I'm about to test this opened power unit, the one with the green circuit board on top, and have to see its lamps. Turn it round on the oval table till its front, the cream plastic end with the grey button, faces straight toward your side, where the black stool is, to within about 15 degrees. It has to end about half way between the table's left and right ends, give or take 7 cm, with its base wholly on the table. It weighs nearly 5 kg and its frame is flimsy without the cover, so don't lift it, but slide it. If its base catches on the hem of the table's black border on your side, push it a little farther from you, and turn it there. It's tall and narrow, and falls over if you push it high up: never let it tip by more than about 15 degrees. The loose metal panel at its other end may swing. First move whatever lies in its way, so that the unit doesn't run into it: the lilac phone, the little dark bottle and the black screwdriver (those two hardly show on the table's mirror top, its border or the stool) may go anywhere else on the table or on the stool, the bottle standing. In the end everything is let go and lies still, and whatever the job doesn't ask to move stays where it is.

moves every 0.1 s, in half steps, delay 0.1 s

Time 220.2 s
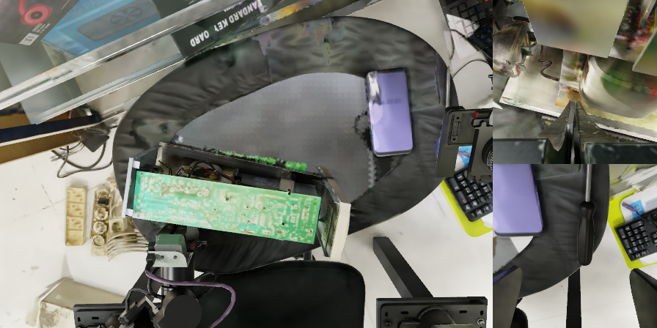C601 R575665228500595532600498506086 L462689198499527596600498502000

L496504501
hold
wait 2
L500496508
L502492515503500497500
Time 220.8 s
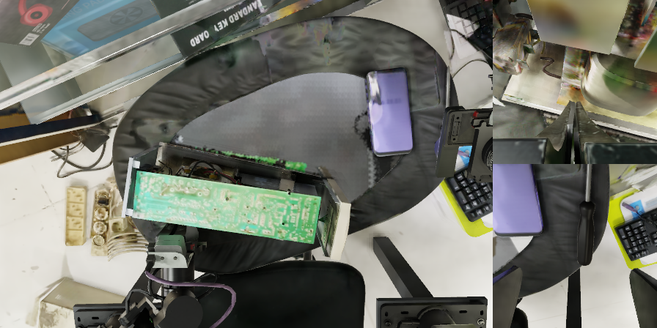C601 R575665228500595532600498506086 L461689198498528596600499502000

L510480519506500491500
L518468525512500486500
L531450531518502478500
L538432537524502471500
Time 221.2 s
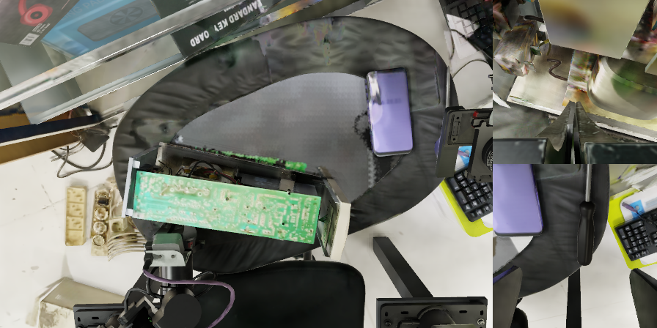C601 R575665228500595532600498506086 L461688198497527596600498504000

L538428539524502471500
L538424537524502469500
L540422539526502470500
L541420541529502468500
L542422544531502469500
L544424544532502471500
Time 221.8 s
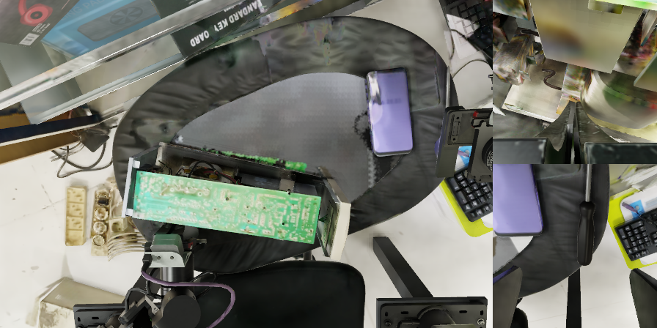C601 R575665228500595532600498506086 L461687199497525597600496504000

L544424546532502471500
L544428544532502471500
L500500500500500500500
L500500500500500500500
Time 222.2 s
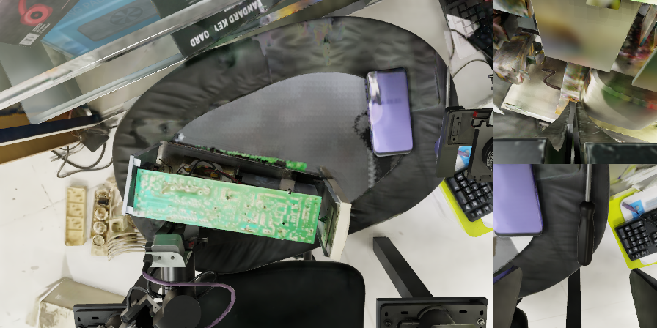C601 R575665228500595532600498506086 L462687200496523597600495505000

L496492493
L495490495
L499492496
hold
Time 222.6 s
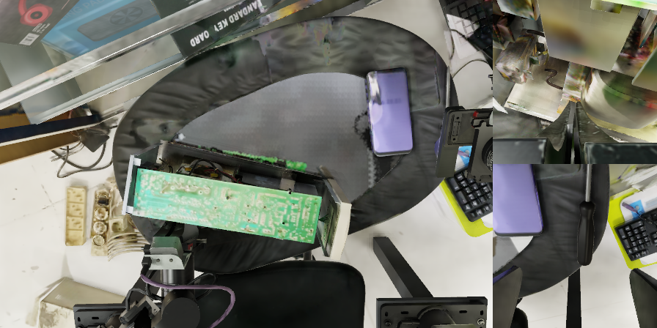C601 R575665228500595532600498506086 L461686200496523597600495505000

L499504498
hold
hold
hold
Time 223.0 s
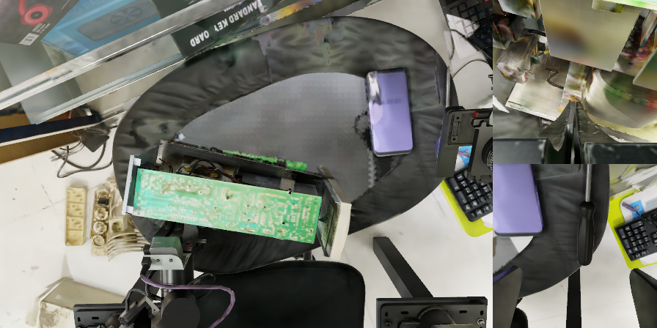C601 R575665228500595532600498506086 L461686199496523597600495505000

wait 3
L505498503
L506496508501502496500
L509494513
L511494515501502494500
L512492519501502494500
L513490522501502494500
L516490525505506495500
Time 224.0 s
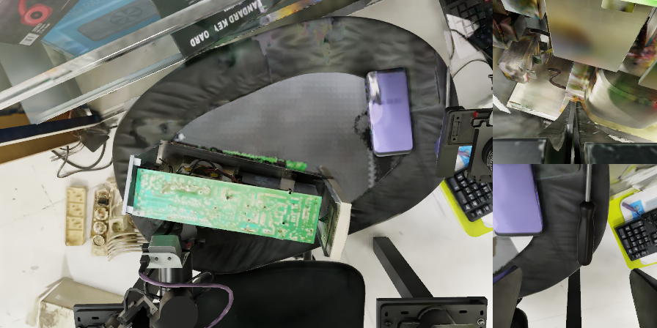C601 R575665228500595532600498506086 L461686200497524597600495505000

L518490527507508498500
L518492527508510502500
L517492531508512502500
L500500500500500500500
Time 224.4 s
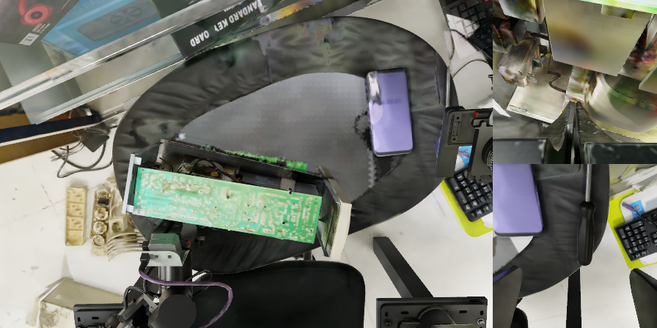C601 R575665228500595532600498506086 L461686201497523597600495504000

L500500500
hold
hold
hold
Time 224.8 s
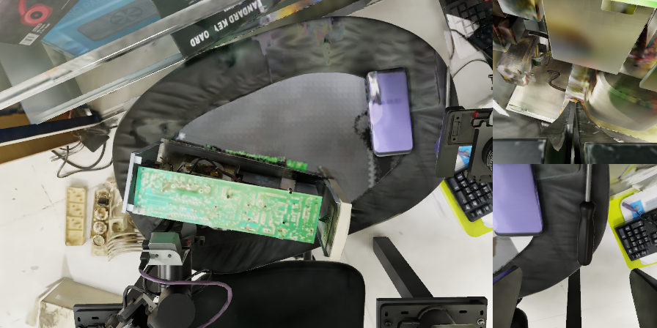C601 R575665228500595532600498506086 L461686201498523597600495503000

L512480511506500491500
L526460521513502483500
L539434533521504472500
L551410544528506462500
L555410545530508464500
L558410548532508465500
L559410550535508468500
L563412553537508468500
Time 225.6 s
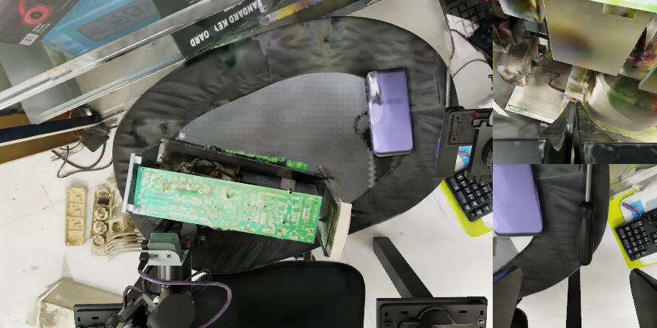C601 R575665228500595532600498506086 L461686201498523597600494503000

L567412554538508471500
L567414554538510473500
L500500500500500500500
L500500500500500500500
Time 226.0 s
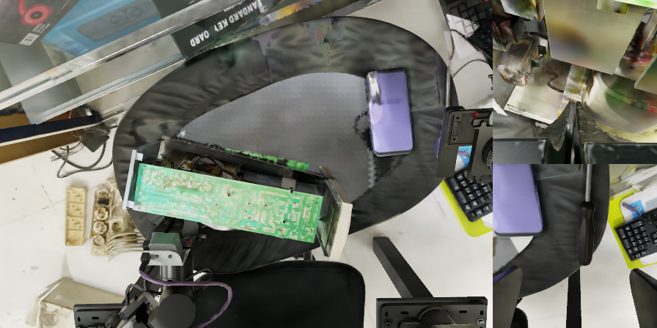C601 R575665228500595532600498506086 L462686202498520598600494504000

L496496491
L498496493
L498500493
hold
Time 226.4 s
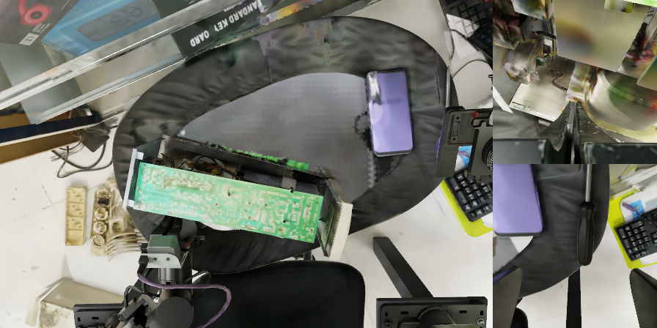C601 R575665228500595532600498506086 L461685201498520598600493504000

L504504499
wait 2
L505500505
L506498510
L512496526503510503500
L518492542505516505500
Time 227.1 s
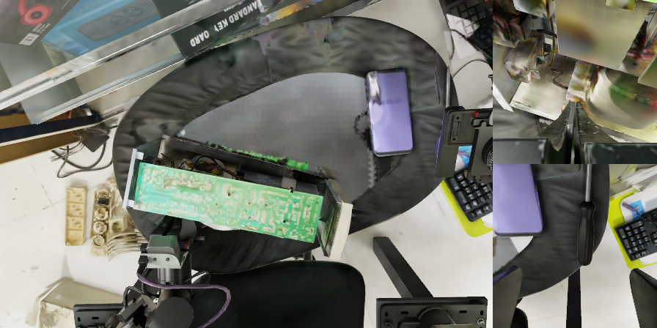C601 R575665228500595532600498506086 L461685201498520598600494503000

L527488556510524509500
L541476564515530508500
L550472573517538504500
L500500500500500500500
